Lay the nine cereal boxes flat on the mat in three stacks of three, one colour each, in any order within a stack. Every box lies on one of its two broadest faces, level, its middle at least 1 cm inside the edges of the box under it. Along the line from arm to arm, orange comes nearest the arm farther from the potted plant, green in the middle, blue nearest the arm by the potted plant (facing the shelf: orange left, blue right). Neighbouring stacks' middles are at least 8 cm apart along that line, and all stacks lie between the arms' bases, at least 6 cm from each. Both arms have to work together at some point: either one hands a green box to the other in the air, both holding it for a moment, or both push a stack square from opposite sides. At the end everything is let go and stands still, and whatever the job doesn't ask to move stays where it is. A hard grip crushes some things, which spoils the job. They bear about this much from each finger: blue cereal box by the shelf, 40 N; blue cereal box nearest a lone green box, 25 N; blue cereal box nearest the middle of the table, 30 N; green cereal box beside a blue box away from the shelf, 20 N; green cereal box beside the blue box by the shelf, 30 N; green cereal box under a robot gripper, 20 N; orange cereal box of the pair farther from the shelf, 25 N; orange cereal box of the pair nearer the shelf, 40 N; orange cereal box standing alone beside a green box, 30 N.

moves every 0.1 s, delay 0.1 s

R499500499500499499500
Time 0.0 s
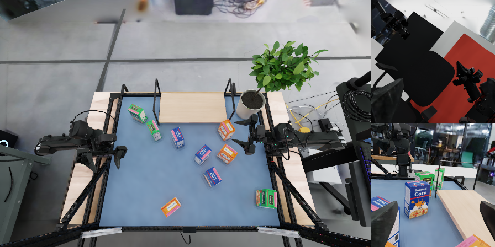C566 R553680323402500521521489597080 L423662274551478417429435473080

R497499495500497497500
R495498489500495494500
R492499483500492491500
R489499479501489489500
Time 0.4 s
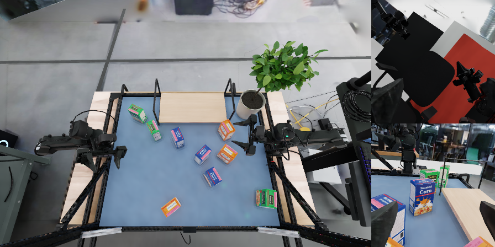C566 R552680321401506516515488598080 L424662274551478417429435473080

R486499475501488486500
R484500470501486485500
R483503468501485483500
R481506465500484482500
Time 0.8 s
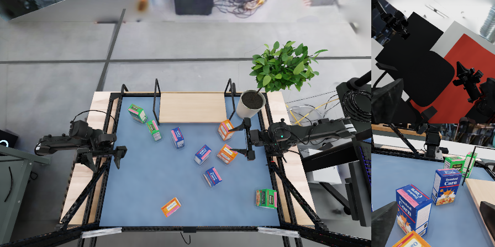C566 R546680310403525499496487599080 L424662274551478417429435473080

R481508462500484482500
R481511461501485482500
R483513461501485483500
R484514463501487484500
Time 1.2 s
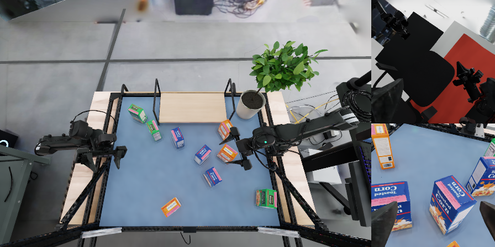C566 R538685295416550480471490595080 L424662274551478417429435473080

R486517465501488485500
R489516468500489487500
R492515474500491489500
R494511480500493492500
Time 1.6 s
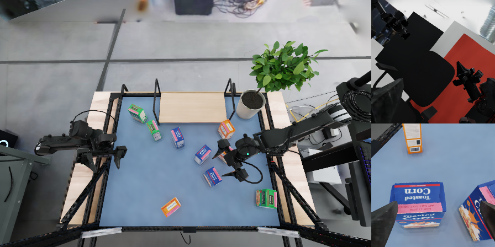C566 R533692282432566468455498589080 L424662274551478417429435473080

R496506488500496495500
R499502495
hold
hold
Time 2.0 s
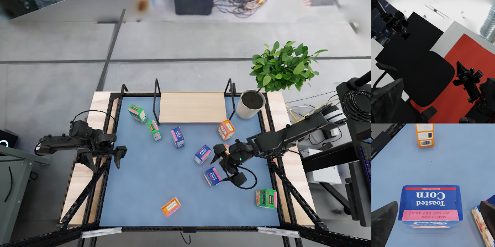C566 R532694278438570465451500587080 L424662274551478417429435473080

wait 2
R501504495
R502508492501501500500
R500510494
R499509498
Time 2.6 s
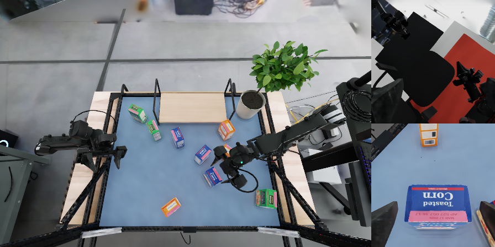C566 R532696276438570465451500587080 L424662274551478417429435473080

R498510499
R497513498
R496514498
R497513499
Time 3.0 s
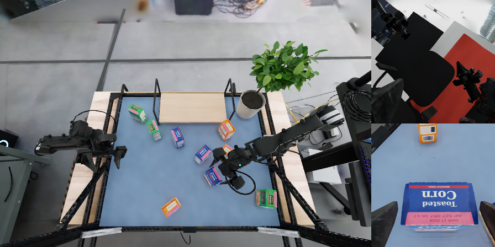C566 R531700276438570466452499587080 L424662274551478417429435473080

R497514499
R497513498
R497511498
R498509499
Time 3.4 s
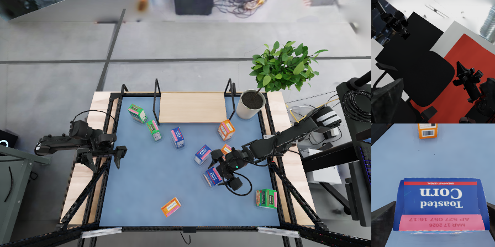C566 R530705275438570466451499587080 L424662274551478417429435473080

R499505500499500500495
R500503500500500500495
R500501500500500499491
R500499500500500500491
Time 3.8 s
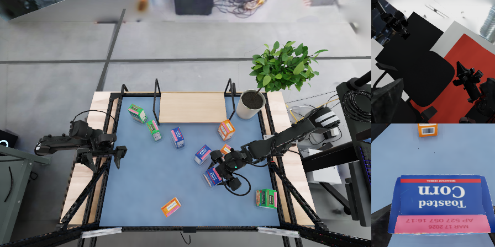C566 R530707275438570466451500587075 L424662274551478417429435473080

R500484500500500500492
R501472501500500500494
R499468495507496501500
R499473488513492502500
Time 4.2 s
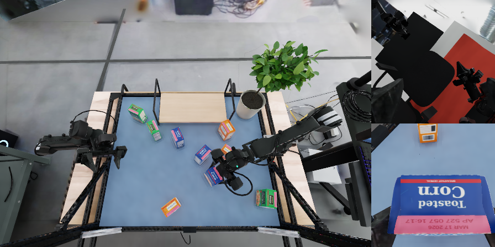C566 R530700274438571466451499587069 L424662274551478417429435473080

R499485491510494502500
R499496498504498500507
hold
hold
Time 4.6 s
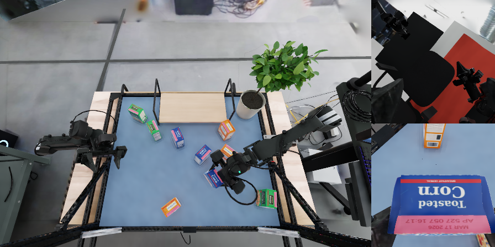C566 R529695272439573470445489583069 L424662274551478417429435473080

hold
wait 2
R500503498506496501500
R499506496513493502500
R499507495516490502500
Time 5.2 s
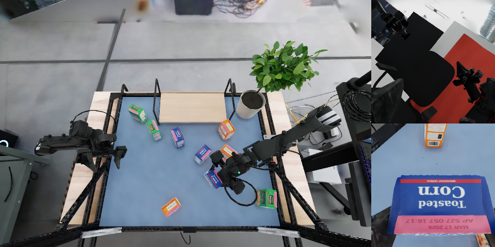C566 R529695271440575471442485580069 L424662274551478417429435473080

R499507496516490502500
R499507496516490502500
R499507495516489502500
R498507495516489501500
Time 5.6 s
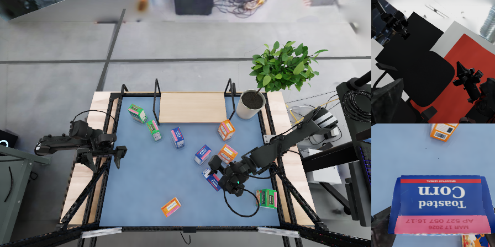C566 R529698269442579479432467566069 L424662274551478417429435473080

R499507495516489501500
R499507495516489501500
R499507495516489501500
R498507495516489500500
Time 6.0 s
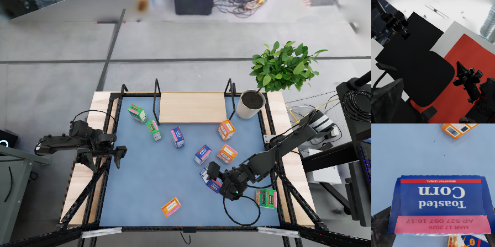C566 R528701267444582487423454545069 L424662274551478417429435473080

R498507495516489500500
R499507495515489501500
R499507496515489500500
R498507495515489500500
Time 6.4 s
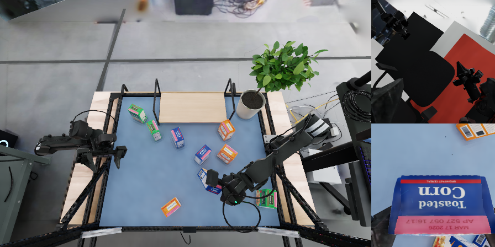C566 R528704265445583496418447522069 L424662274551478417429435473080

R498507495516488500500
R499507496516488500500
R499507496516488499500
R499507495515488499500
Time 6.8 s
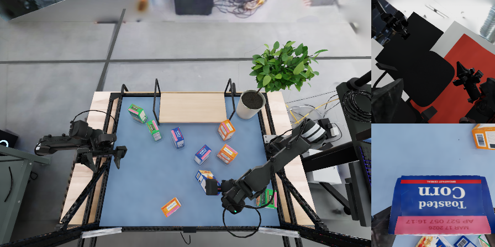C566 R527707263446584505416446496069 L424662274551478417429435473080

R499507495515488499500
R499507496515489499500
R499507496515489500500
R499508496515488499500
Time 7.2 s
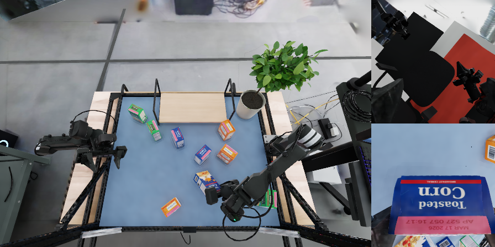C566 R527710261446583513418451471069 L424662274551478417429435473080

R498508497516488499500
R498507497516488499500
R499508497516488498500
R499508497515488498500
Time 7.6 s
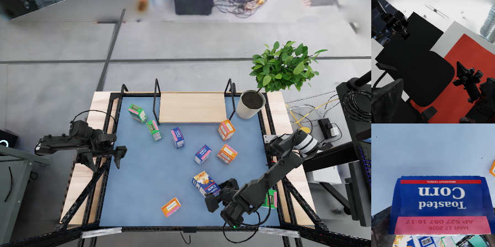C566 R526714259444580521424461448069 L424662274551478417429435473080

R499508497515489498500
R500509498515489498500
R500509498516488498500
R500509499516488498500
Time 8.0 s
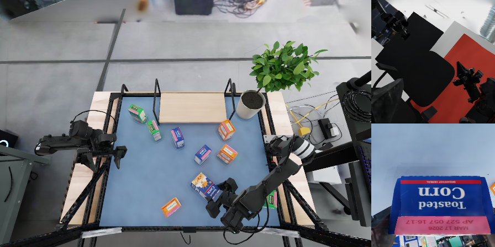C566 R526717258443577528433476430069 L424662274551478417429435473080

R499508499516488498500
R499508499515489498500
R499508500515489498500
R499510500509493499500
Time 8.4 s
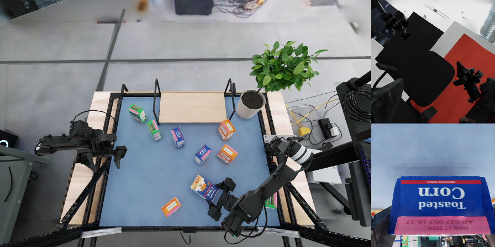C566 R526721258440573534445495416069 L424662274551478417429435473080

R499512500503498500500
R500510501
R500506501
R500503500501500500514
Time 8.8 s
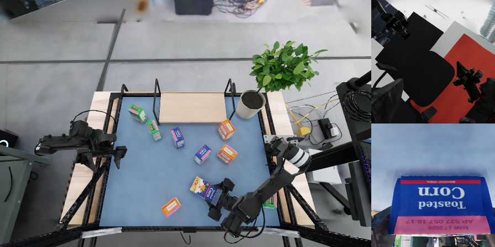C566 R526724257439571535449499414069 L424662274551478417429435473080

R500502501501500500511
R500478501500500500508
R501455502
R498451519497504493500
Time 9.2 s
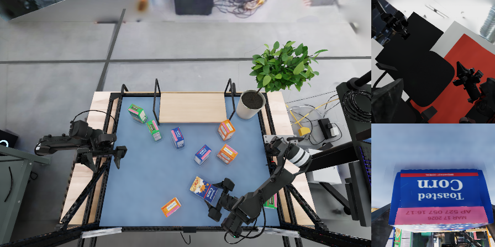C566 R526720257439571536449499414079 L424662274551478417429435473080

R497464539496507486500
R495469548493509483500
R496469547492508484500
R496468545490508486500
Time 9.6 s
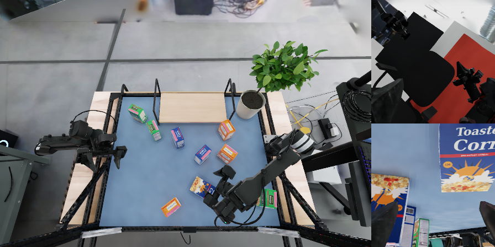C566 R524704272456583535441503419079 L424662274551478417429435473080

R496468546489508486500
R497480527493505492500
R499493509498502497500
R500500498
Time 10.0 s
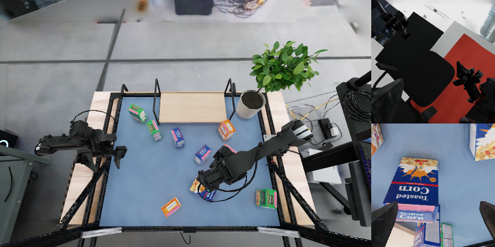C566 R523694287473592529434504425079 L424662274551478417429435473080

hold
hold
hold
hold
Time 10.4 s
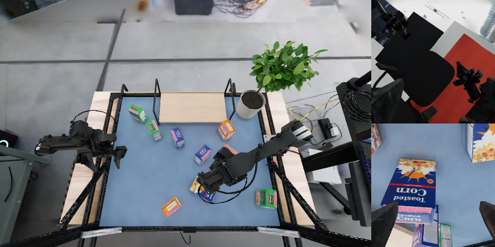C566 R523694285472592529434504425079 L424662274551478417429435473080

hold
R498502509498501499500
R495506531493504495500
R493508547489507492500
R496506540490505494500
R498502518495502498500
